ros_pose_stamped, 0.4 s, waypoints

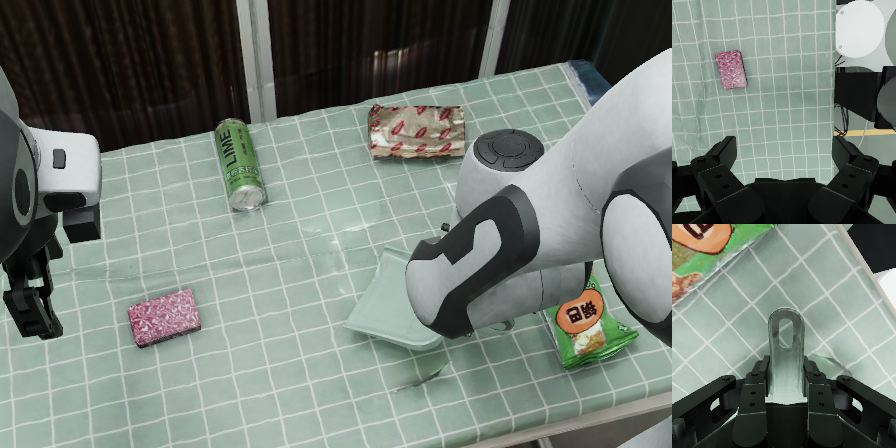R 353 -216 71, -1 -1 -100, -82 57 0, 25. L 325 249 314, -1 -1 -100, -100 -1 1, 85. Camera -145 49 1019, 58 -10 -81, -18 -98 0
right_pose: {position: {x: 0.3531, y: -0.2164, z: 0.0713}, orientation: {x: 0.463, y: -0.887, z: 0.004, w: 0.005}}
right_gripper: {position: 0.0255}
left_pose: {position: {x: 0.3254, y: 0.2491, z: 0.3136}, orientation: {x: 0.712, y: -0.702, z: 0.000, w: 0.005}}
left_gripper: {position: 0.0850}

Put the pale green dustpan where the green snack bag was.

right_pose: {position: {x: 0.3405, y: -0.2238, z: 0.0481}, orientation: {x: 0.471, y: -0.882, z: 0.001, w: 0.002}}
right_gripper: {position: 0.0004}
